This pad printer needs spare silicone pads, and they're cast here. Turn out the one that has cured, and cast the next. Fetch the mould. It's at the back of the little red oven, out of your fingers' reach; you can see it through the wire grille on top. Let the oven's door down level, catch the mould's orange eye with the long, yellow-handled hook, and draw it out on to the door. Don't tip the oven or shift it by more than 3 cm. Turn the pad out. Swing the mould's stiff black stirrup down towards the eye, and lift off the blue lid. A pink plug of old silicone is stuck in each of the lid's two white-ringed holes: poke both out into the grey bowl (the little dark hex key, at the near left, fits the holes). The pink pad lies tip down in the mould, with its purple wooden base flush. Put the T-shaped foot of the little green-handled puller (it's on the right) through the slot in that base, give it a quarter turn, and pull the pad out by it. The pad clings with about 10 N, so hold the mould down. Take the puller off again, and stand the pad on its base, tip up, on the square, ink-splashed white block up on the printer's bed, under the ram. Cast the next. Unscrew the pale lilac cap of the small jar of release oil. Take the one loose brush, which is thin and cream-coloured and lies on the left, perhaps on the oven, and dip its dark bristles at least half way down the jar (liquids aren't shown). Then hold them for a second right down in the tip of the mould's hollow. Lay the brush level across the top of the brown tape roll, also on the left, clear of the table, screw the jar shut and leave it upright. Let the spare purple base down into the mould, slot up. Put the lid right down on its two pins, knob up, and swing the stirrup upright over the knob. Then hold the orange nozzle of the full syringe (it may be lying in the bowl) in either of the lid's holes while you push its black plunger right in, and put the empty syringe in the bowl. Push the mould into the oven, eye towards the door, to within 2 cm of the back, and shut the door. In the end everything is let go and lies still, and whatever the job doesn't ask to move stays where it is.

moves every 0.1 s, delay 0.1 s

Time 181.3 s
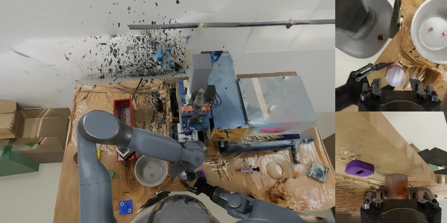C562 R524791311427547549444500417052e645707240 L527777313500600502440498580062e448657319

L500507500e496514503
L500506499
L500505501
L500506501
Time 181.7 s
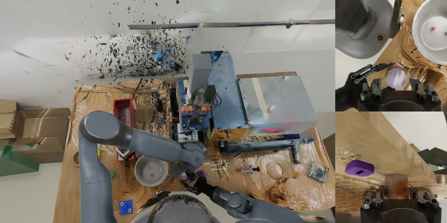C562 R524791311427547549444500417052e645707240 L527780313500600502440498580062e447660320

L500506500
L500505500
L500503500e497508501
Le497507501
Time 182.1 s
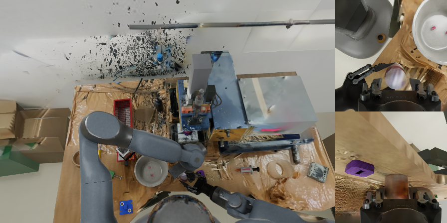C562 R524791311427547549444500417052e645707240 L527781313500600502440498580062e447662320

hold
hold
hold
L500500500500500500460
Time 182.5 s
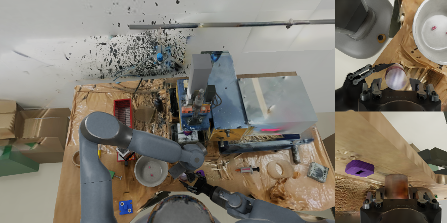C562 R524791311427547549444500417052e645707240 L527781313500600502440498580062e447663320

L500500500500500500460
L500500500500500500460
L500500499500500500460
L500500499500500500460
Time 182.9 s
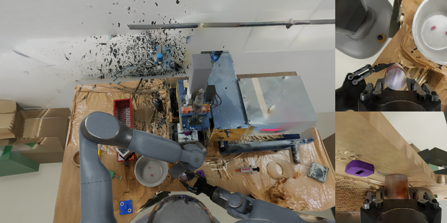C562 R524791311427547550444500417052e645707240 L527781313500600502440498580046e447663320

L500500500500500500460
L500500500500490500490
L500500500500480500490
L500500500500477500490
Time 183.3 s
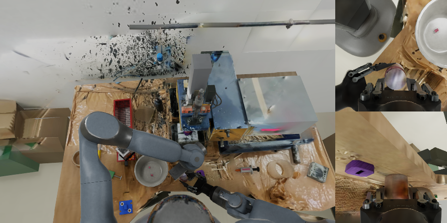C562 R524791311427547549444500417052e645707240 L527781313500600502429498570046e446664320

L500500500500478500490e493513501
L500500500500466500490e490519502
L501500499500453499490
L501500499500450500490
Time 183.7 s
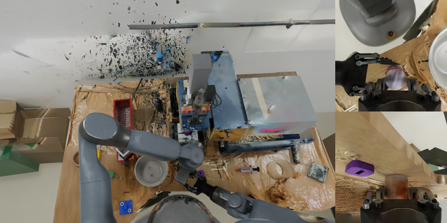C562 R525791311427547549444500417052e645707240 L526781314499600502403498525046e444668321

L501500499499450500490
L501500500499450499490
L501500500500450499490
L501498500500472500490
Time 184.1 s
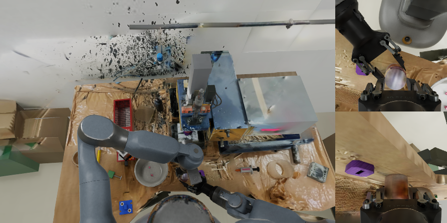C562 R525791311427547549444500417052e645707240 L524781313498600500413498450046e441673321

L501497499500495500490
L501491500
L501486500
L501475500
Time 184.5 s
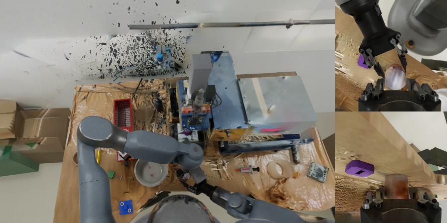C562 R525791311427547549444500417052e645707240 L524779313498600500416498446046e440674321

L500467500
L501478501
L501493501e501488498
Le501491499
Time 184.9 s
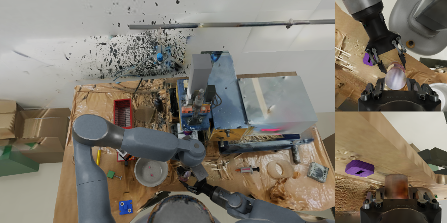C562 R525791311427547549444500417052e645707240 L524770313498600500416498446046e439669320

hold
hold
hold
L487495505502499499490
L474491511504498498490
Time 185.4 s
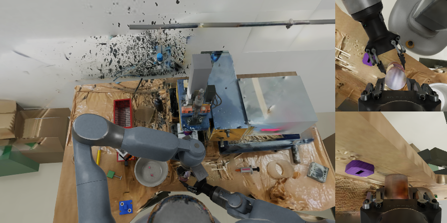C562 R525791311427547549444500417052e645707240 L523769314499600501416500446046e436666319

L467489514505497497490
L468490512505498498490e466481482
L468491512504499499490e470478481
L468491512504499499490
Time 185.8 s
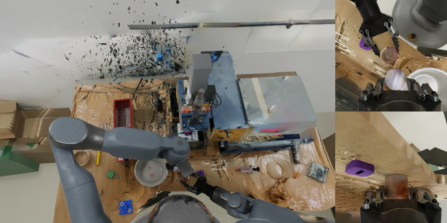C562 R525791311427547549444500417052e645707240 L510765321502600508418506443046e423661313

L467495514504500501490
L467498515504501502490
L468498516504501503490
L472502520502503504490e491487489
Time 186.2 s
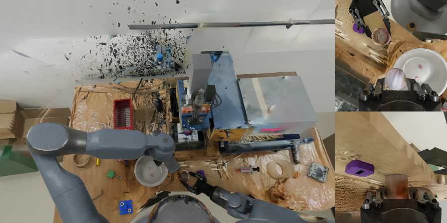C562 R525791311427547549444500417052e645707240 L497764328501599514417508444046e414657307

L476506525500504504490e498489495
L476507530501503504490
L480513529500502503490
L483519526497501502490
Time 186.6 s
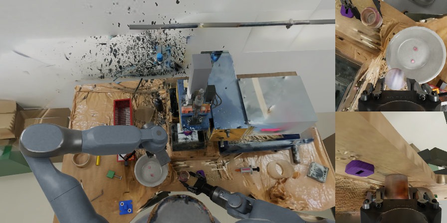C562 R525791311427547549444500417052e645707240 L488767338496599514414504450046e412655305

L485523525497501501490
L487527523497499500490
L488530518496498500490
L489529516496498500490
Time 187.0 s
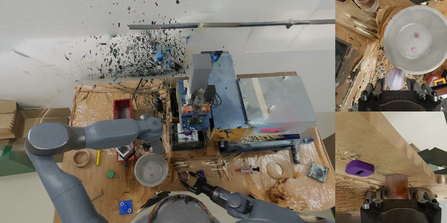C562 R525791311427547549444500417052e645707240 L483778347496600508413500450046e412660307

L493518511497498499490
L495516508498498499490
L496516507498498499490
L495517506497498499490
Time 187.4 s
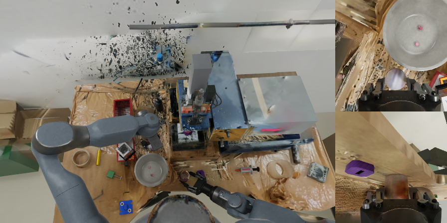C562 R525791311427547549444500417052e645707240 L481785350497600504414500448046e413665309

L496513506
L497511504
L498509502499499500490
L498507502
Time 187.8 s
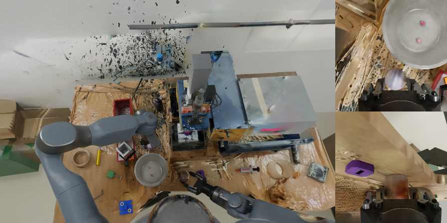C562 R525791311427547549444500417052e645707240 L480789352498600502415499447046e414668310

L498506502499499500490
L499506501
L499506501499499499490
L499506501
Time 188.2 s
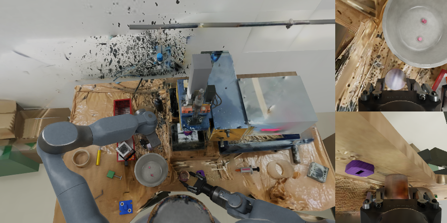C562 R525791311427547549444500417052e645707240 L480791353498600501416499446046e415669310

L499505502e503500502
L499503501e503498502
hold
hold
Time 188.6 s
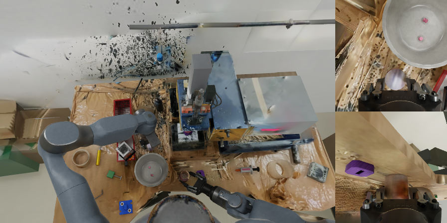C562 R525791311427547549444500417052e645707240 L479793353499600501416499446046e415669311

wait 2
L500502500
L500504500
L499506500
L499506499
L499505499
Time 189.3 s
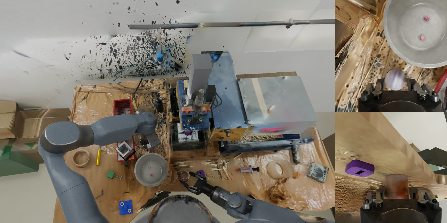C562 R525791311427547549444500417052e645707240 L479794353499600501416499446046e415670311

L500506499
L500507499
L500506499
L499504500
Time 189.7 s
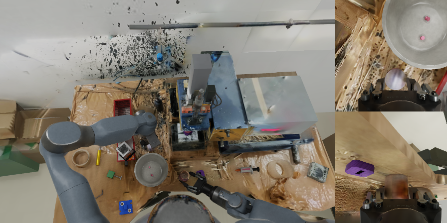C562 R525791311427547549444500417052e645707240 L480796353499600501416499446046e416671311

L499504500
L499505499
L500505499
L500504499
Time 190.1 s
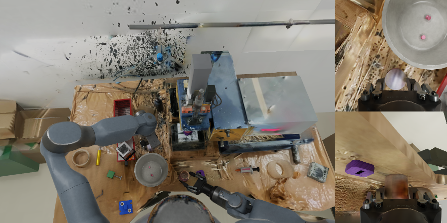C562 R525791311427547549444500417052e645707240 L479797353499600501416499446046e416671312

L500504500
L499505500
L499505499
L500500500
